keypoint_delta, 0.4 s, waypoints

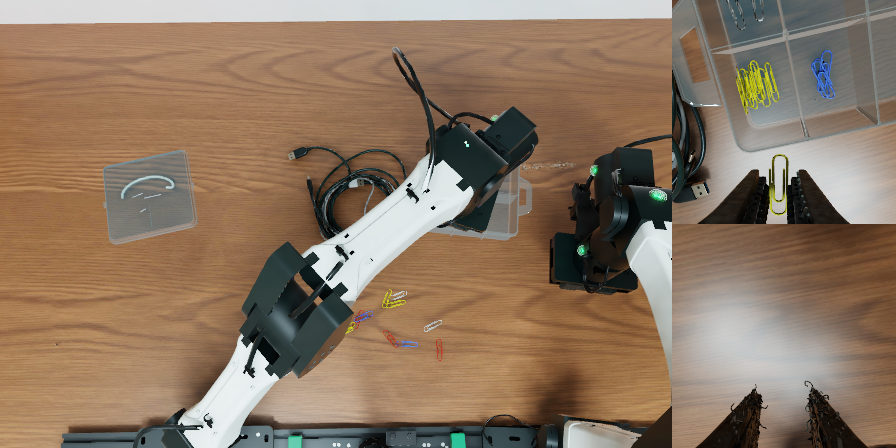R 305 786 194, 0 100 -2, 99 0 -14, 17. L 143 792 301, 8 98 16, 94 -1 -35, 7. Camera 897, -3 94 34, 100 3 0

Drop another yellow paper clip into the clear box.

R500500500497500500506499499 L505523508481500512492499498
